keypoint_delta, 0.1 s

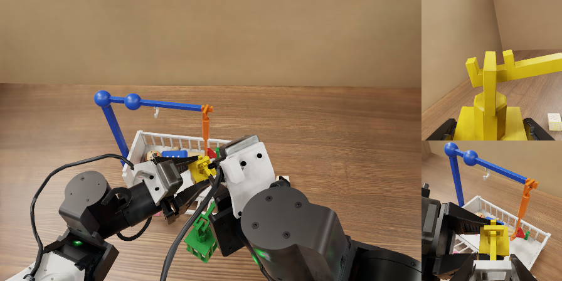R 2 373 215, -44 36 82, 88 -1 47, 22. L -32 458 280, 87 -1 49, 48 22 -85, 39. Camera 703, -3 80 61, 100 4 0

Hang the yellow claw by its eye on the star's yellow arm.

R500500500510500505490500495 L500499497496494509506505491
